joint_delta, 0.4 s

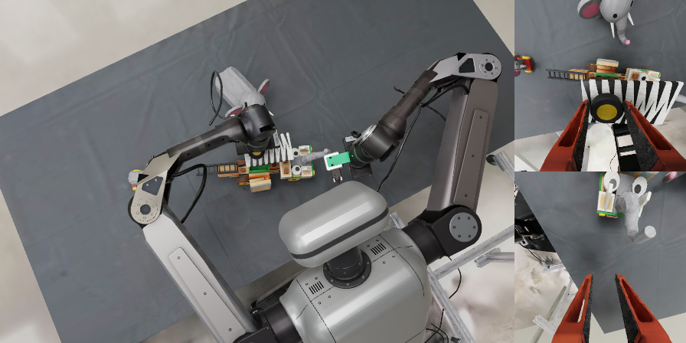R joints 51 133 -23 3 -89 37, 243 -209 230, 9 0 -100, 95 -30 8, 31. L joints -53 171 -76 -8 88 -77, 391 9 269, 5 -1 -100, -32 -95 0, 44. Camera 151 139 1281, 18 -10 -98, -49 -87 0

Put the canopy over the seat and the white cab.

R500500500500500500499 L506510493493504529487
